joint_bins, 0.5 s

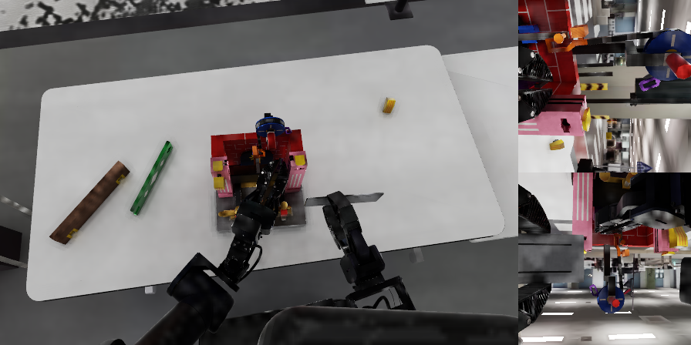R joints 6 -44 75 -125 62 69 -27, 316 -124 218, 99 14 -8, 8 1 100, 57. L joints -13 19 -61 -65 19 -36 16, 441 -46 142, 82 -57 0, -57 -82 -1, 8. Camera 141 58 925, 35 -7 -93, -19 -98 0

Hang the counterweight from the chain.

128 128 128 128 128 128 128 42 129 133 128 116 129 134 130 0
